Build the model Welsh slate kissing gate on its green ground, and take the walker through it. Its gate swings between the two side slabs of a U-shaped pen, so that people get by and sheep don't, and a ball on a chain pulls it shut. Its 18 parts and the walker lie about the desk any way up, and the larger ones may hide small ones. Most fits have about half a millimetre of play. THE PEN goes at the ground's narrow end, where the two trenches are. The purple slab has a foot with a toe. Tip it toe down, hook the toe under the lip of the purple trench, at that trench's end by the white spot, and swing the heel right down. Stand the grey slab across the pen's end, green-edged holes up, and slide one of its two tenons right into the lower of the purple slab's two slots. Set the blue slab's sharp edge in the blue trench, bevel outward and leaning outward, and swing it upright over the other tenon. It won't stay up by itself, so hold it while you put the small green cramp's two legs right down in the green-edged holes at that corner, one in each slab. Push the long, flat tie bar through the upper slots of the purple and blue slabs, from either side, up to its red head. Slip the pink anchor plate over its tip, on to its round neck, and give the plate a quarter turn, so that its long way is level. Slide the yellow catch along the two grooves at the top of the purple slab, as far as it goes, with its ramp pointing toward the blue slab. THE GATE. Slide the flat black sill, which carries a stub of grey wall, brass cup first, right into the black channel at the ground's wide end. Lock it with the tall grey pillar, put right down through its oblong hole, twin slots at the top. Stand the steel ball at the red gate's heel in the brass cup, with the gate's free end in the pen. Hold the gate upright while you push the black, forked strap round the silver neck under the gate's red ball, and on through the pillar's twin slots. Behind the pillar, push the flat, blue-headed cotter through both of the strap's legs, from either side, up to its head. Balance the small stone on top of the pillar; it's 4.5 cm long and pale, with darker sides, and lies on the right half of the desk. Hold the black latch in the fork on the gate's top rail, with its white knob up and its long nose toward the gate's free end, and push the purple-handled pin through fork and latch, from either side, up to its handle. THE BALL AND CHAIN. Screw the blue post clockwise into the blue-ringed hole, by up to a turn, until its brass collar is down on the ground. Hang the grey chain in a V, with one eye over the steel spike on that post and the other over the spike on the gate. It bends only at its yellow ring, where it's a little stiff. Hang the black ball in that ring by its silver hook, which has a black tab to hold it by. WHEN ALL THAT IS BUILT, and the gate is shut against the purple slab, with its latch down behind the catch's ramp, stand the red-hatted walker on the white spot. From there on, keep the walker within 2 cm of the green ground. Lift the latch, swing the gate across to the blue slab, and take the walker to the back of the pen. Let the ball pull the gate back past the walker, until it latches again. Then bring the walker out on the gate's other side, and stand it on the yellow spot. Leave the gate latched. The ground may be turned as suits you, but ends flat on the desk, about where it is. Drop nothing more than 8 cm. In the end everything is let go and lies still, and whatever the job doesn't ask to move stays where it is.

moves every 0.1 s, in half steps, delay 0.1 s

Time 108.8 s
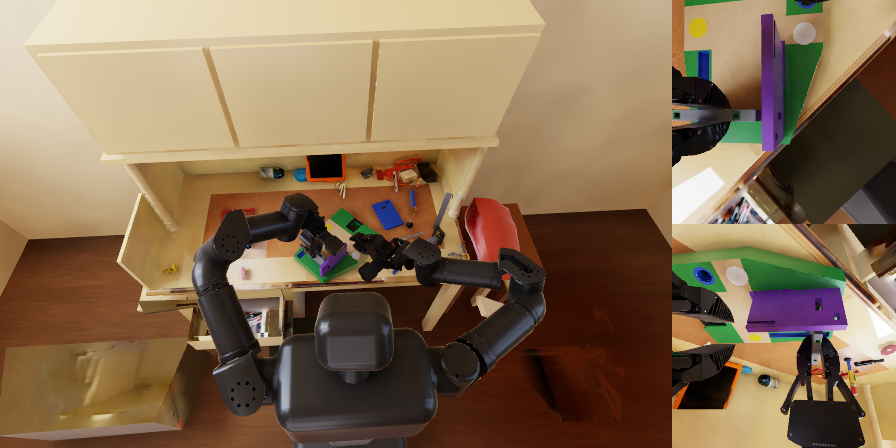C556 R510778421441557557460418540025e617719346 L474790414499600501432500427012e423687358

L505502493
L503500496
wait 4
L504500498500498500490
L504500498
hold
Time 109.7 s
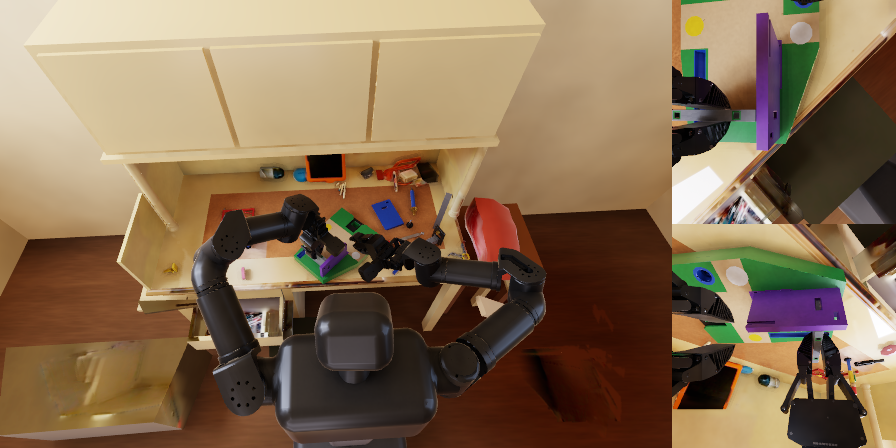C556 R510778421441557557460418540025e617719346 L475790413499600501432500427012e422687358

hold
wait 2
L502500499500498500514
L500500500500498500514
L500500500500500500512
L498500501500500500506
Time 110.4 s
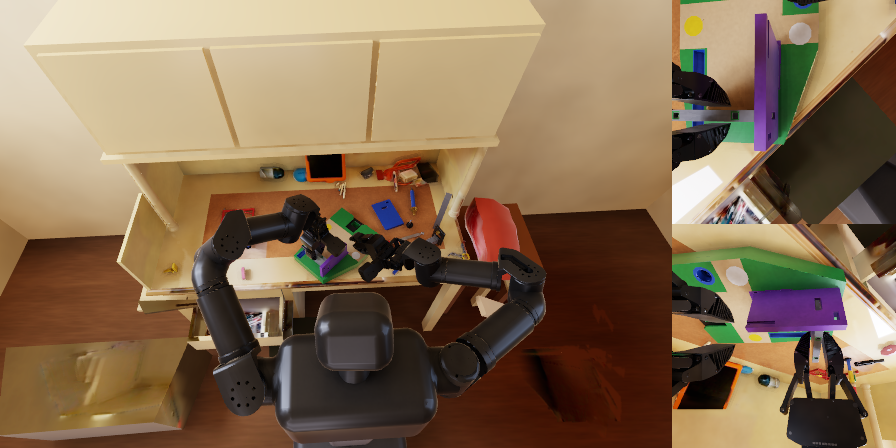C556 R510778421441557557460418540025e617719346 L475790413499600501432500426021e422687358

hold
hold
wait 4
L500482500
L500466500
L503452501
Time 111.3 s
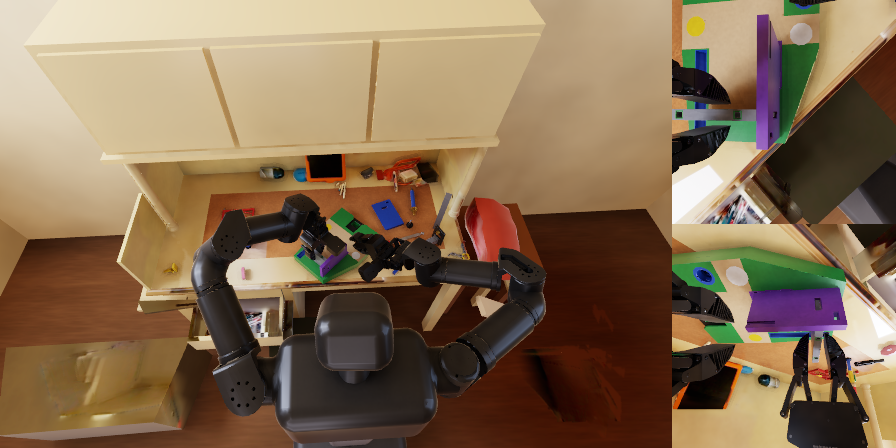C556 R510778421441557557460418540025e617719346 L475788413499600501433500426025e422686358

L504452498
L504456498e486492491
L503462496e485496492
L504480498
L502494499
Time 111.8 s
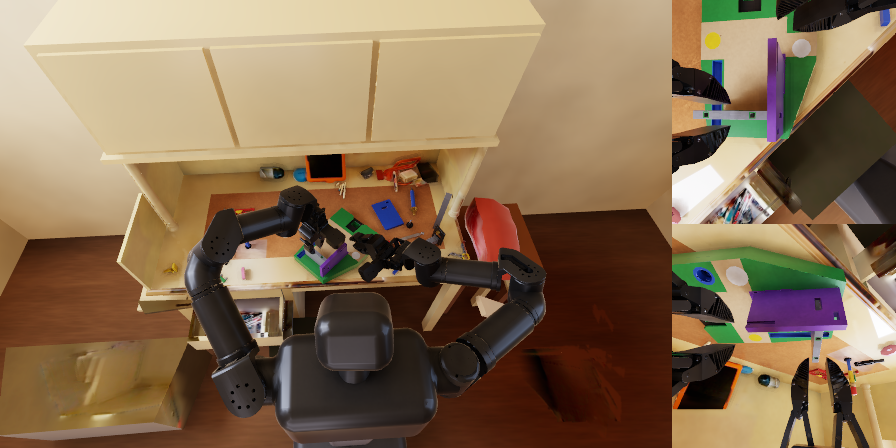C556 R510778421441557557460418540025e617719346 L475778413499600501433500426025e420683355

hold
hold
R516494514492514506540 L499494498499498498500
R534488525482530514540 L496490497
R546490544475546522540 L494488497500494496500
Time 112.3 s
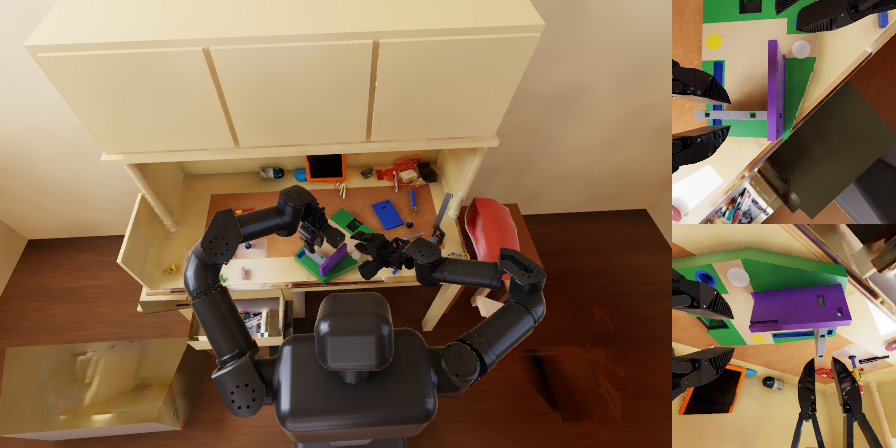C556 R512778423444558559465419547042e617719346 L475777413500600501433501426025e419683355

R549500555471554526540 L493488495500494496500
R549510560470554525532 L486488494501490493500
R548512561470554525522 L482486491500488491500
R549516563469556527510 L459480486501472481500
R549516564469558527500 L440474480504460473500
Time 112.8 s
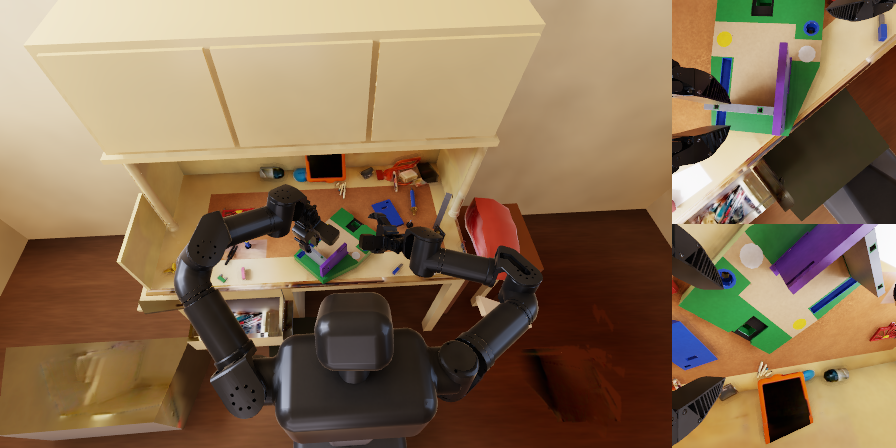C556 R523780435458564565506431572092e615723348 L472774412505600501438504421025e414682352

R553520567467560528500 L426474475504456469500
R552522570467560528500 L434476473502458470500e394538418
R556526572467560528500 L438480476501460472500e407548422
R554526569467560528500 L448482478502464474500
R551528564468556526500 L451484480503466476500
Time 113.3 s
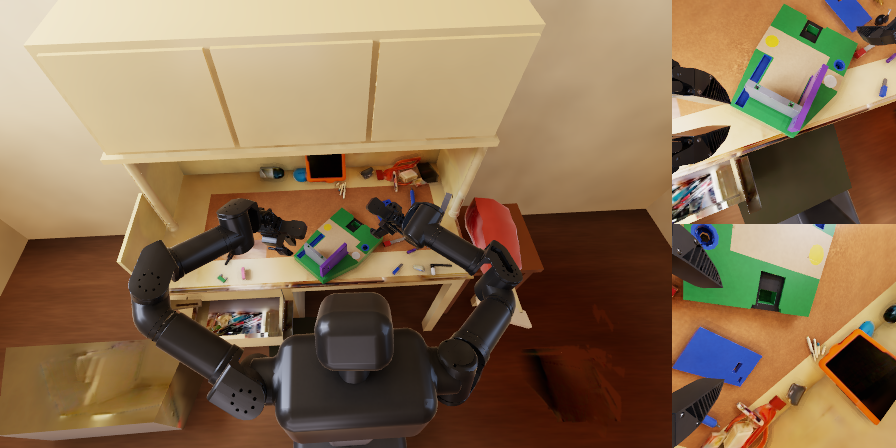C556 R537787452476576561564465569095e602731356 L454768407529595511477518404025e388689332

R546528557472550524500 L452486482504468478500
R540528551474544520500 L452488482502468478500
R537528544478540518500 L454488481501468477500
R527526538485530515500 L452488482503468476500
R522530529488524511500 L450488483503466476500
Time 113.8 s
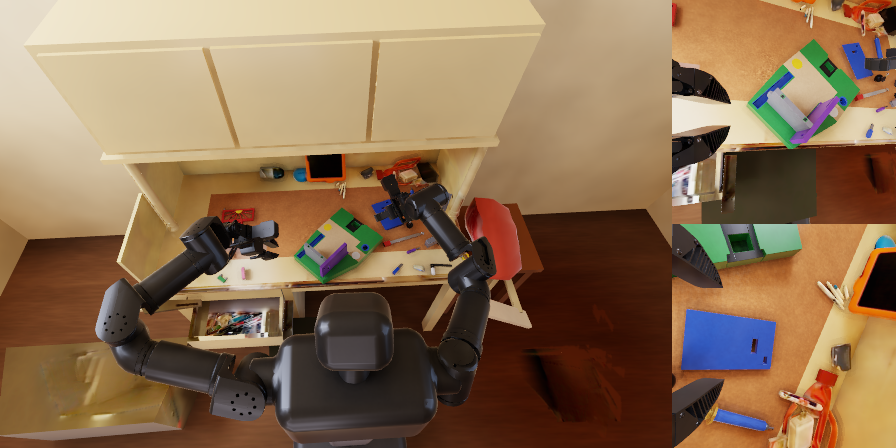C556 R546795465483585550590493543095e587732364 L441764403543587525510522403025e376700313

R513516516494514505500 L445488481502464474500
R504502507 L441486481503462471500
R502496504e499488503 L429484481505452466500
L421482478505446461500
R508496503 L415486475506444459500e518580391
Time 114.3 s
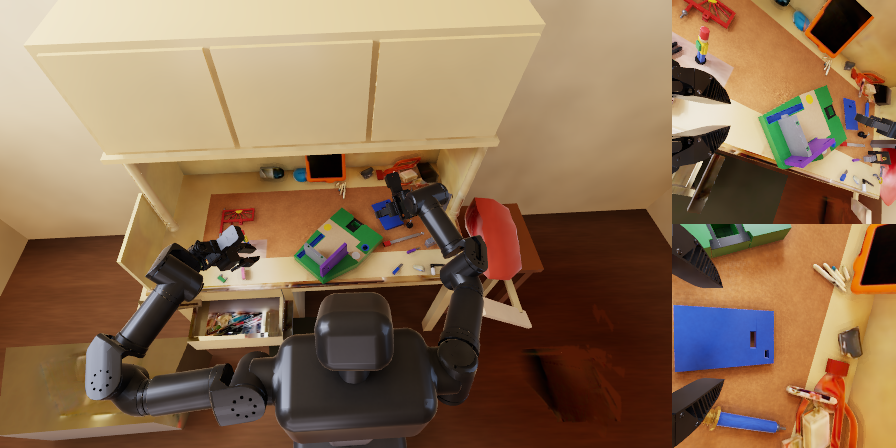C556 R547798467483586548593498536095e582731366 L425761398551574545551516415025e371720291

R505498502 L411486477506442459500e527566396
L425504481502452470500
L449514488501464477500
L479510495502484487500
L496504497
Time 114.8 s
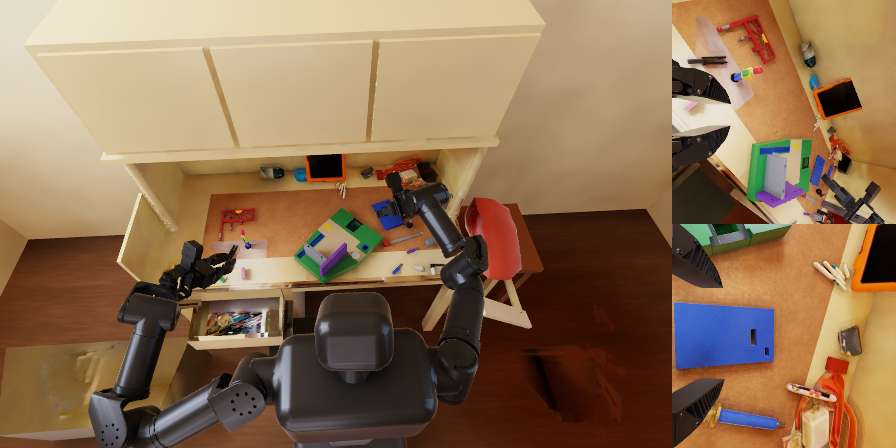C556 R548798468484586548593498536095e583730366 L408760394547558567582501442025e376735272

hold
hold
hold
R500524509498500501500
R501548515497500504500
R498554513
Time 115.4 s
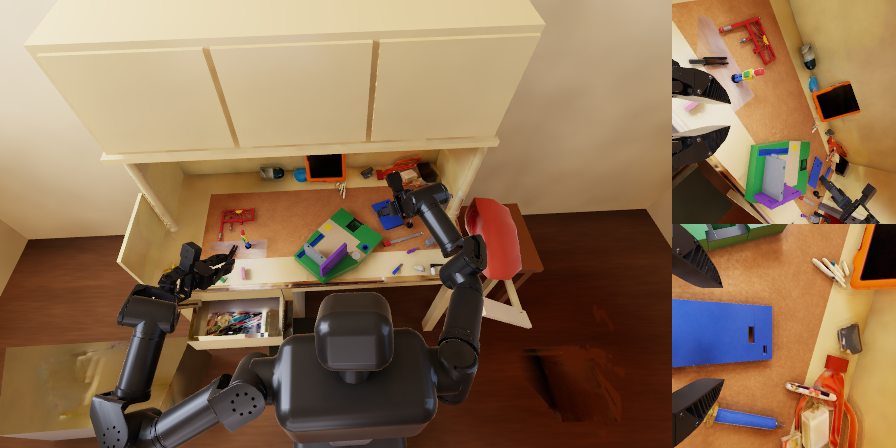C556 R548801469483586548593499536095e581730367 L407761394546557568583500444025e377737271

R498546510
R494540510
R493538508
R497524504
R500508500
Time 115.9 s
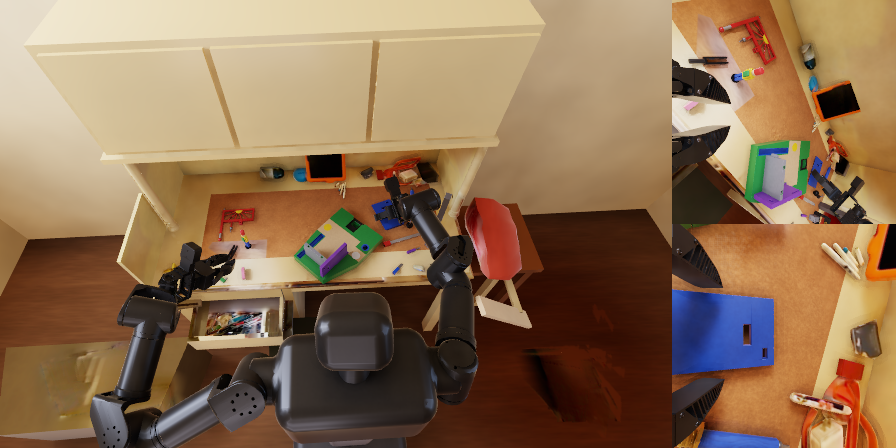C556 R547811472482586547593500535095e573732368 L407761394547557568583500444025e377737271

hold
hold
hold
R497500499501498502460
R497500499501498502460
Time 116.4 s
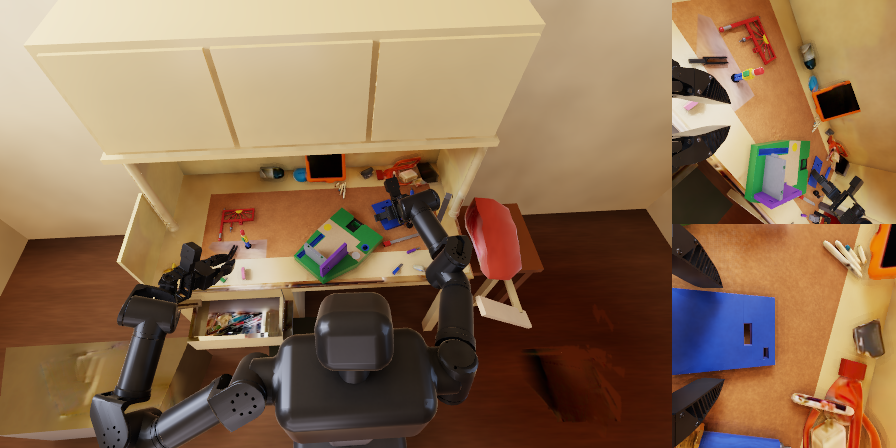C556 R548811472482586547593500536093e572732368 L407761394547557568583500444025e377737271

R499502498500500500460
R499504498500500500460
R497502499500500500460
R499502498500500500460
hold
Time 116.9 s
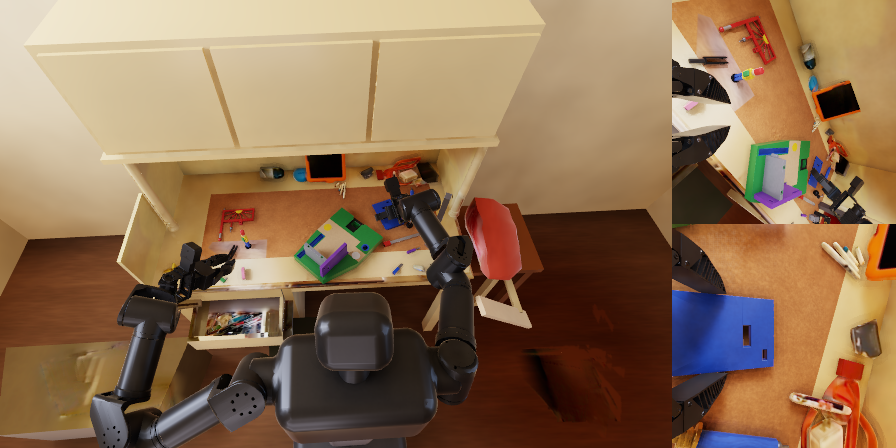C556 R548811472482586548593499536086e573732368 L407761394547557568583500444025e377737271

hold
hold
hold
R499484498
R499468498
R500452504
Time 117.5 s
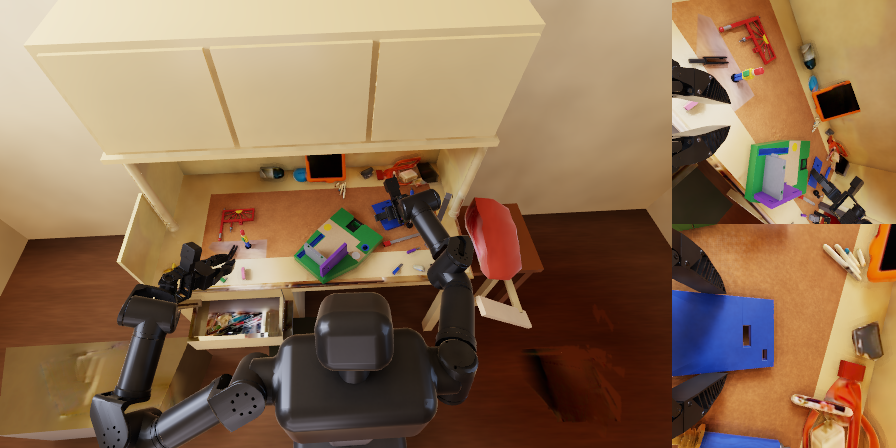C556 R547810471482587547593500536086e573732368 L407761394547557568583500444025e377737271

R501440511
R501442511
R501448511
R500464509
R500478509
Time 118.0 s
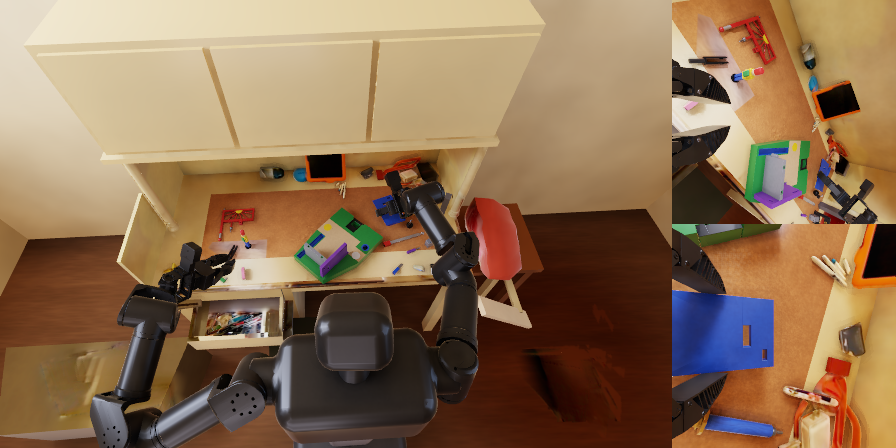C556 R547801471482587547593500536086e576728369 L407761394547557568583500444025e377737271

R501488506
R501490506
R501490506
R501490506
R501490506
R500492504
R501496502
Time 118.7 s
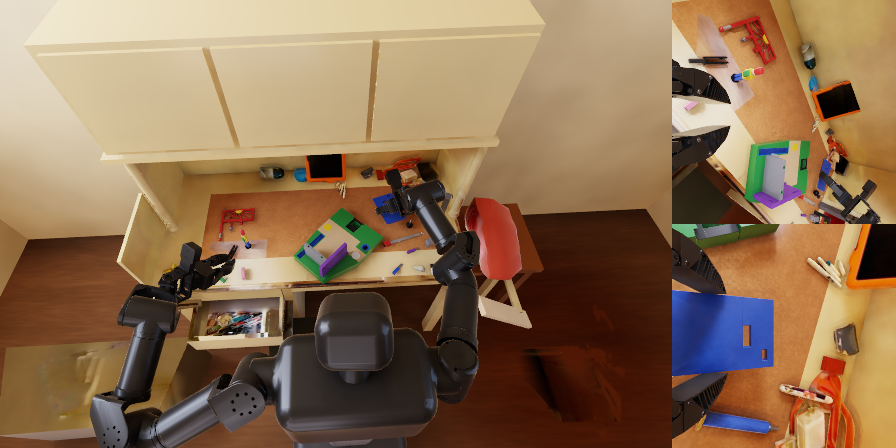C556 R547799472482586547593500536086e576728369 L407761394547557568583500444025e377737271

hold
hold
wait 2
L499488498498500501509
L498478496497500499509
L499462503498502501507
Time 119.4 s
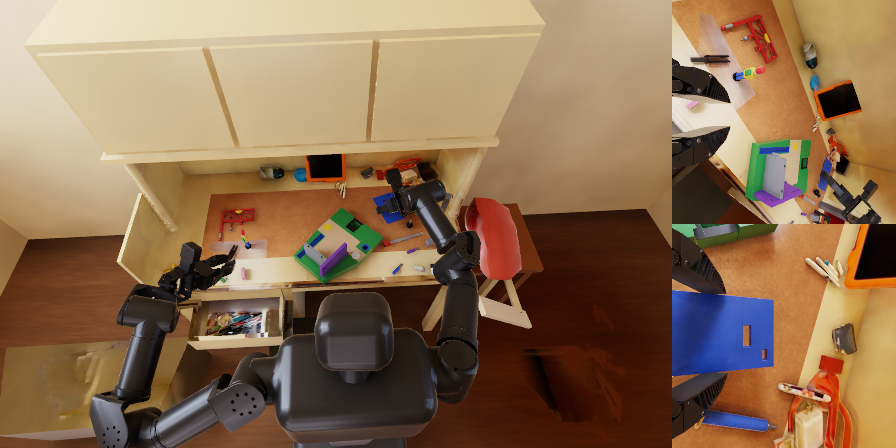C556 R547799472482586548593499536086e577727369 L407760393547557567583498444028e377736272

L502460508497504499500
L505460513497504499500
L505468513496504500500
L506474512
L506480512498504501500
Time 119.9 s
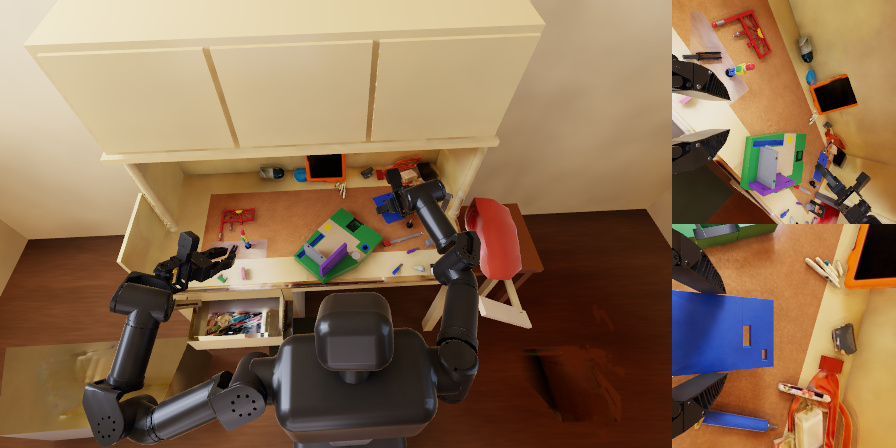C556 R547799472482586548593499536086e577727369 L409752395550559563580496441033e374731277

L506484511
L506486511497502499500
L505488509
L503488510496502502500
L507490510e493474517
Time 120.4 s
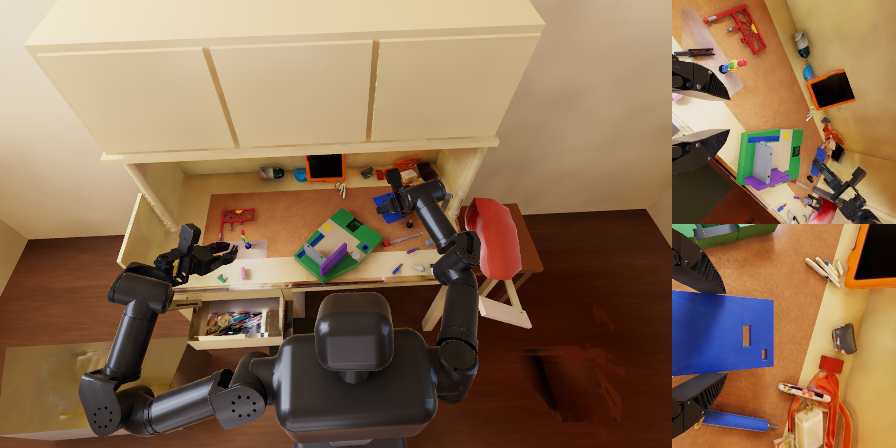C556 R547799472482586548593499536086e577727369 L412748397552560561579494439033e372727282

L508488511497502499500
L508488511496502500500
L511484512496502500500
L526476520494506501500
L536468526491508500500
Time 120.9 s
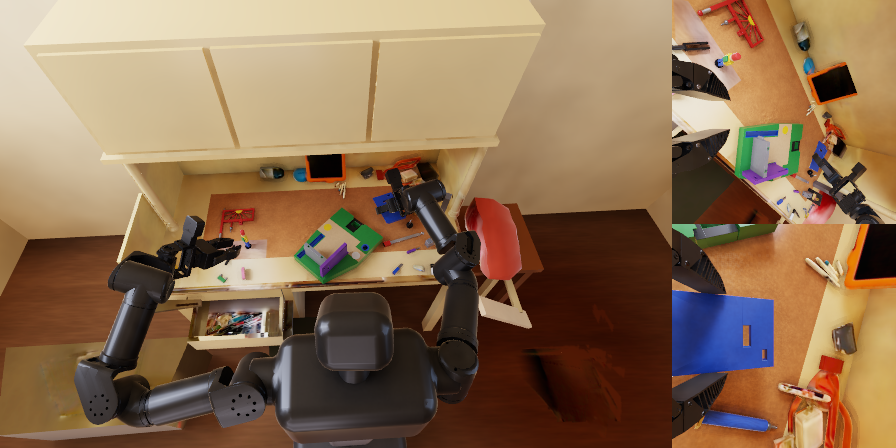C556 R547799472482586548593499536086e577728368 L416745399554563556577491436033e371720288

R500492496502496499490 L552466531488510502500
R497484490505492497490 L561466534485508501500
R494480480512486496490 L576466533483510502500
R490482472516480496490 L585470533483510502500
R488482464521472496490 L604476527481512503500
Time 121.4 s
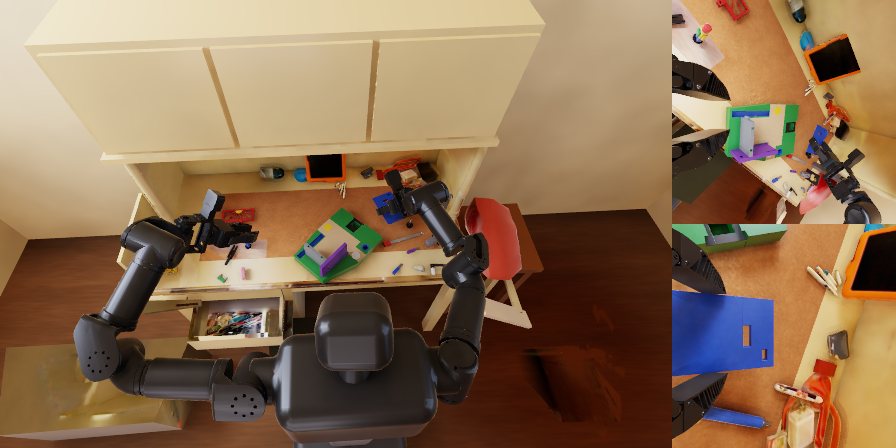C556 R547795469481584551591495542086e585729365 L432736406559569543570482431033e374702306

R483480459524468494490 L619482524479512504500
R481482451529462491490 L627488515480514506500e560454606
R477484442533458490490 L631494508482512505500e565470604
R476486436535456489490 L637502498483512502500
R475486434533454490490 L633510491482512505500
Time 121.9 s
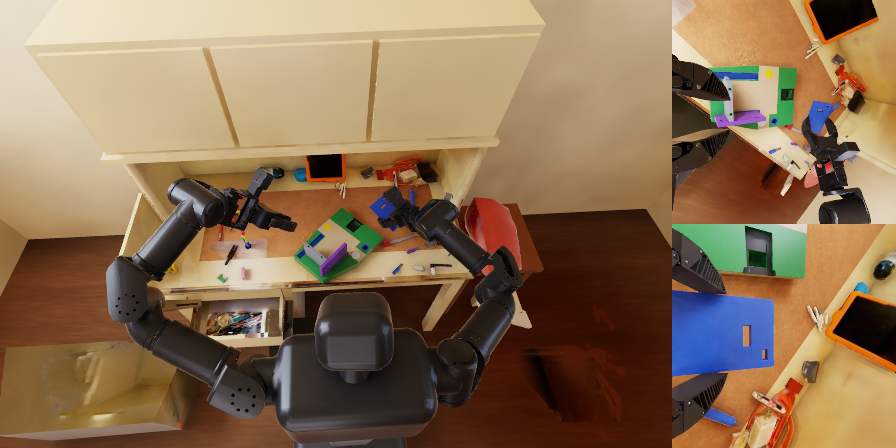C556 R544789459468570564573475563086e606733352 L464733409561576523563472428033e387688330

R477490438531456491490 L626522486485510506500
R480492440531458491490 L620532484485510506500
R480494440530458489490 L596544490488506504500e556510556
R482494439530458489490 L575548497495504503500e540524547
R480494440533458490490 L553550502
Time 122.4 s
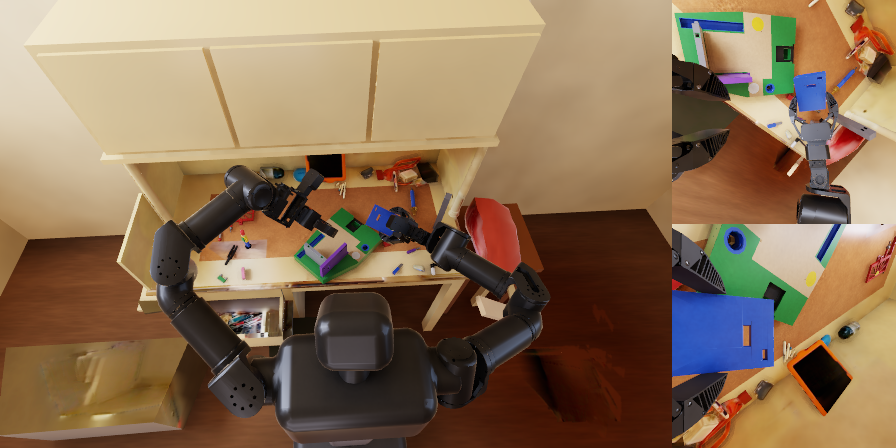C556 R539784445448553567542448574086e620732338 L493739406559580509558465427033e404683346

R482496439533458490490 L545548504
R481498438533454490490 L536550504
R482496439536454490490 L535552502
R486498439537454490490 L535552502
R484500439538452487490 L536552504
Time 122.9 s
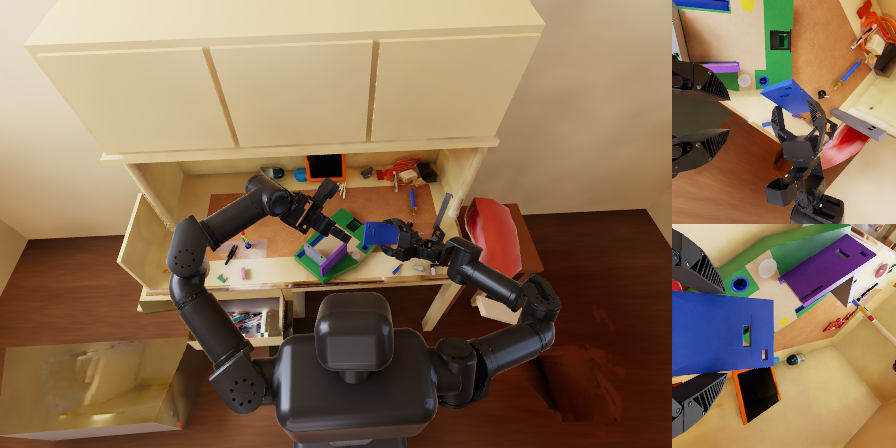C556 R533781430426538556507422562086e625731331 L503751407560580508558465427033e409689352

R483500441538452487490 L534552505
R479500443539452489490 L534552505
R478506457532462492490 L531550504e517538520
R481514472524472494490 L530546505e517538520
R489510488513486495490 L520524503
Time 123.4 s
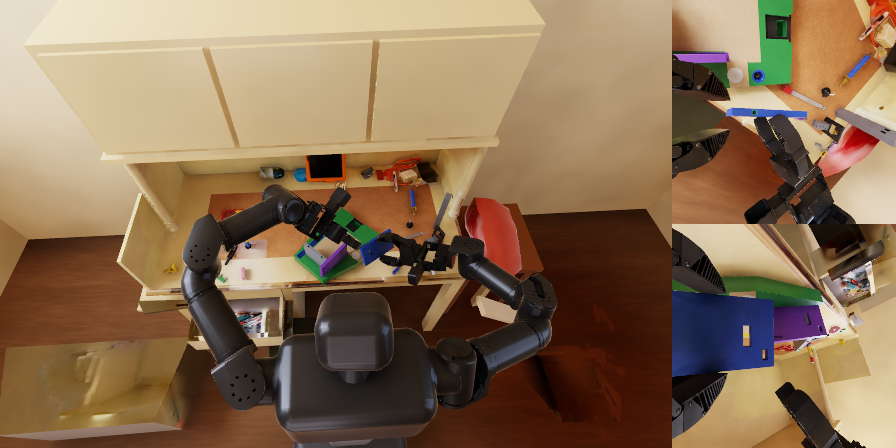C556 R527782415411531534479407531086e624732332 L511763408559580508558465426033e413695357

R497502499 L508508503
L503498505
L502498504
L500500504
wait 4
L510514502
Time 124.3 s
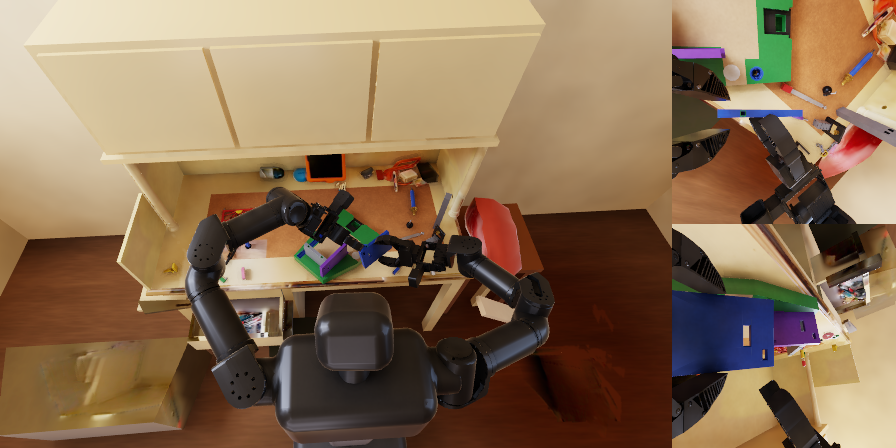C556 R527782414410531532477406526086e623732334 L513765408559580508558465426033e415698358

L520530503499498498500
L522536500
L516534501
L514526502
L513524500
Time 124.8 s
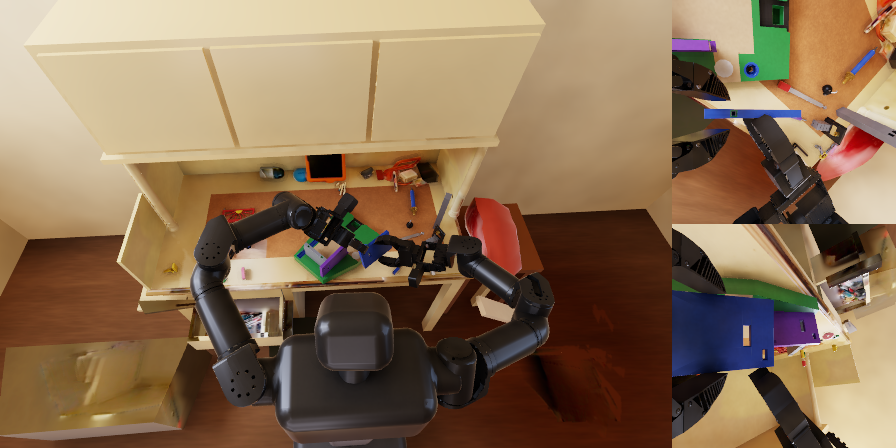C556 R527782414410531532477406526086e623732334 L518771409560580508558464427033e417701360

L513524500
L513524500
L506516499
L500508500
hold
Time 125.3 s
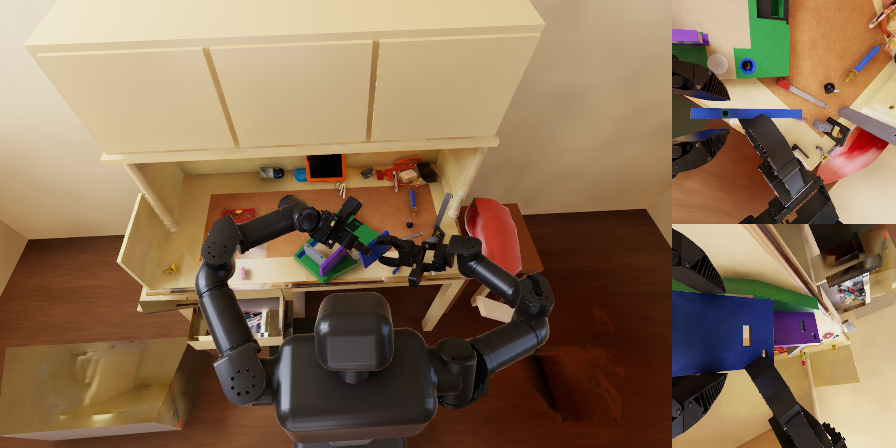C556 R527782414410531532477406526086e623732334 L521775409560580508558464427033e420703361

hold
hold
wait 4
L499500498500500500467
L500500500500500500467
L500500500500500500475
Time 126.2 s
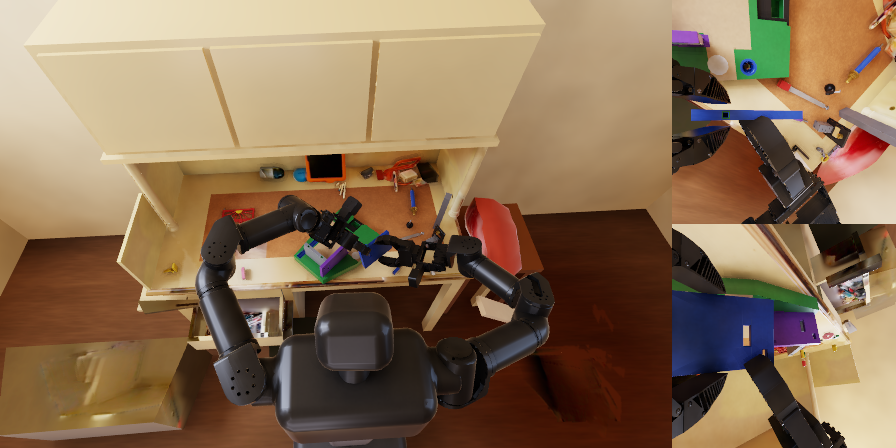C556 R527782414410531532477406526086e623732334 L520775409560580508558464427019e420703361

L500500500500500500489
L500500500500500500488
L500500500500500500488
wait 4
R500500500498500501514
R500500500498500501510
R500500500500500500509
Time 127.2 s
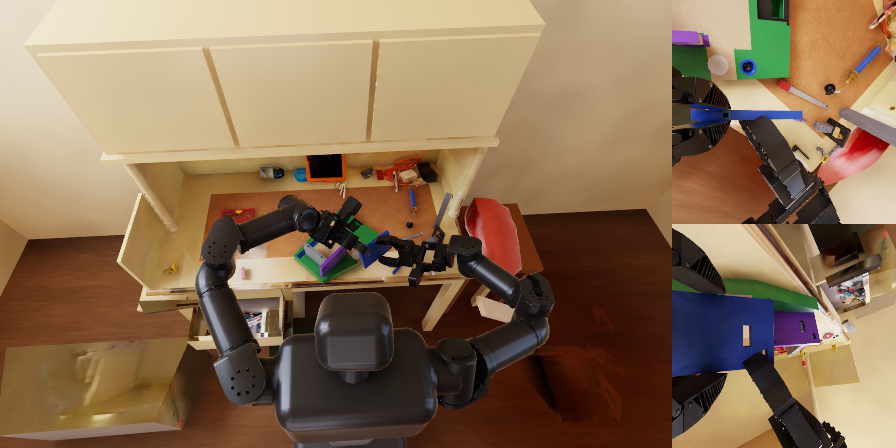C556 R527782414410531531477406527088e623732334 L520775409560580508558464427012e420703361

R498500501500500500506
R498500501
hold
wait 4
R522494491
R544486484
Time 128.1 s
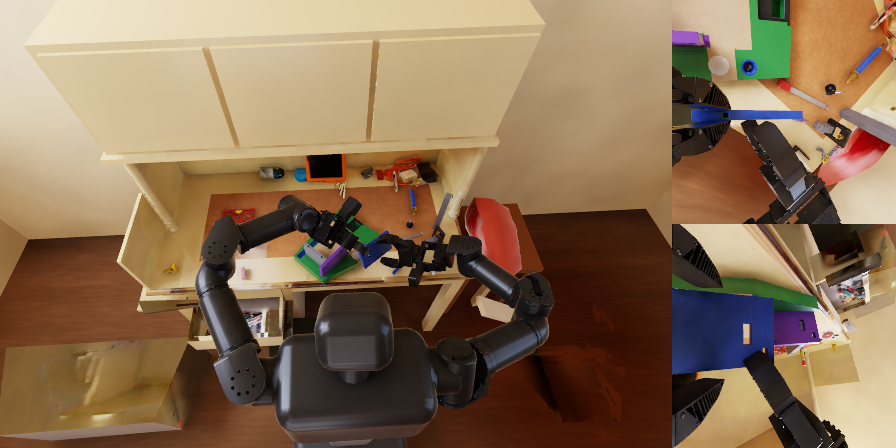C556 R527782414410531531477406527095e623732333 L520775409560580508558464427012e420703361

R560480480
R558478481
R558478481
R558478481
R561478482
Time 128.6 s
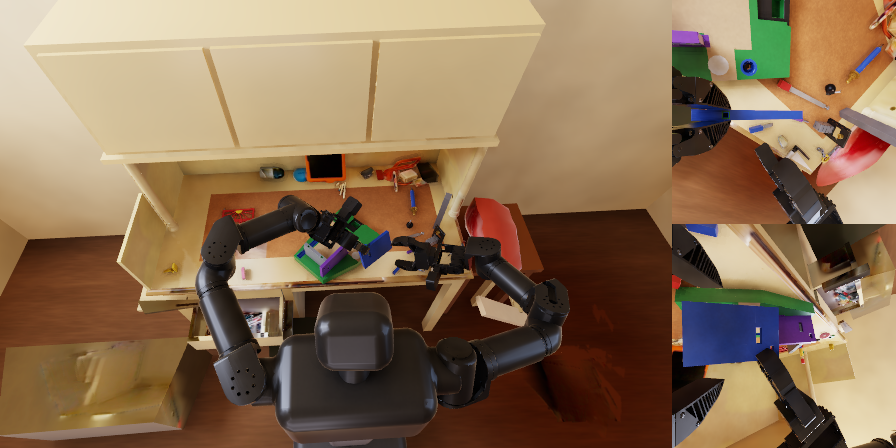C556 R540778409410531531477407527095e628727327 L520775409560580508558464427012e420703361

R561478482
R561480482
R559480483
R559480483
R561478482
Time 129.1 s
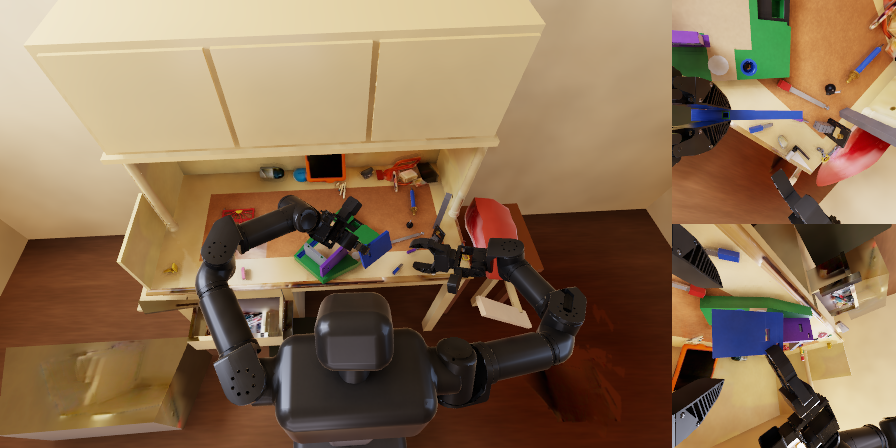C556 R555773404410531531477406527095e631722320 L520775409560580508558464427012e420703361

R557480484
R553482486
R530490493
R513496500
hold
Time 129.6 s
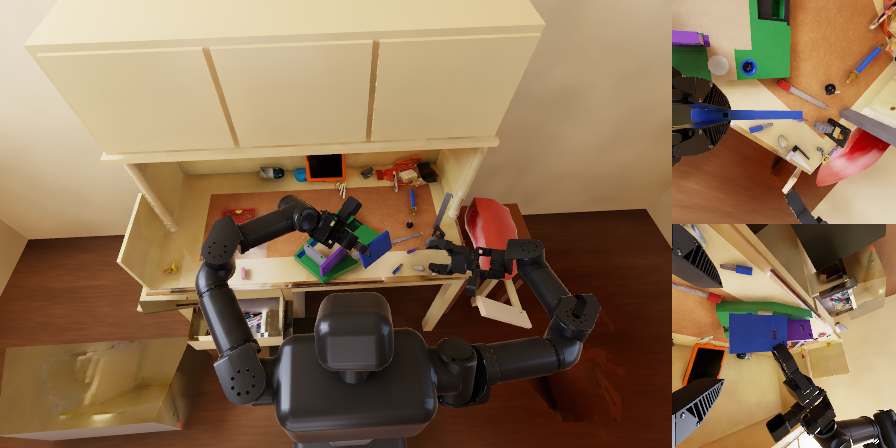C556 R566769400410531532477407527095e633719316 L520775409560580508558464427012e420703361

hold
R499494498 L492494502499498498490
R499492498 L485488506
R498492501 L482486509498496496490
R498492501502502499500 L483484511500494496490
R496492500 L480486513500494496490
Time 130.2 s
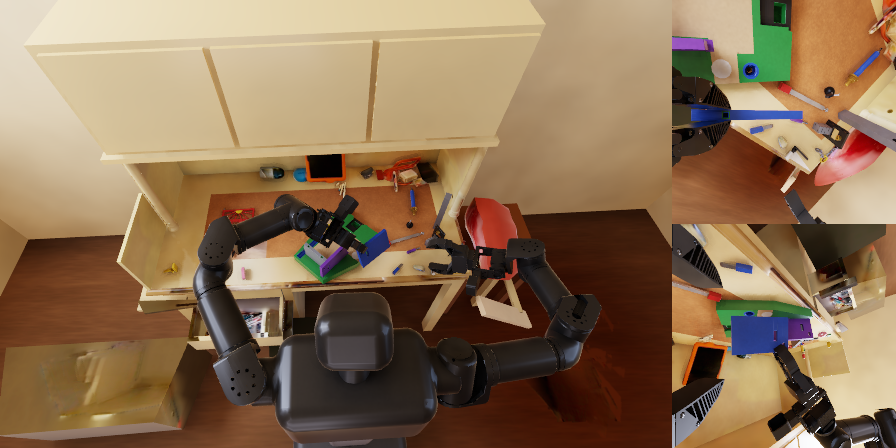C556 R566768401410531532477406527095e633719316 L518774410561579509559463428012e417703360

R493494499499502498500 L479486511500496496490
R492494502498504496500 L479486511499496494490
R490494503 L475486513497494495490
R488494502499504498500 L472486512498494496490
R486494503499506498500 L472484512500494496490
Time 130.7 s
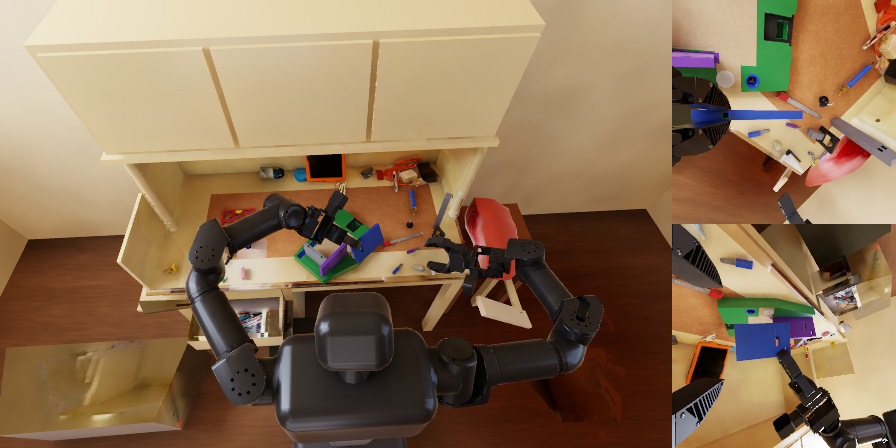C556 R564767402412533534476407528095e634718314 L512771413563577511561459432012e412703358

R481494503500506496500 L470482516499494494490
R477498503500506496500 L467482515498494492490
R465494507499510494500 L462482518500492491490e469514484
R457494509498512492500 L458482520501492493490e468516483
R446492508498514492500 L458484515498492492490
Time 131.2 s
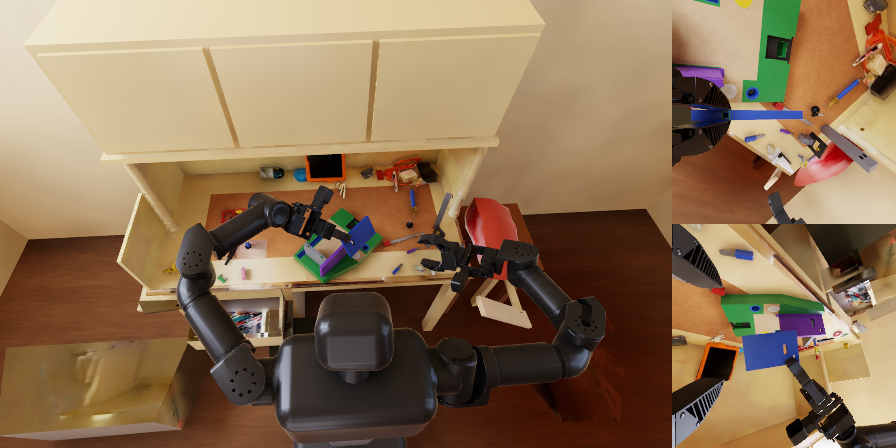C556 R559766404416536541475408530095e634716311 L505767416567573514562456435012e407704355

R441492513498516492500 L458482515498490492490
R436492511498516492500 L454482520500490491490
R436494511498516492500 L455482517500492491490
R434496512498514492500 L450480517500490491490
R434496512498514492500 L446480517500488491490
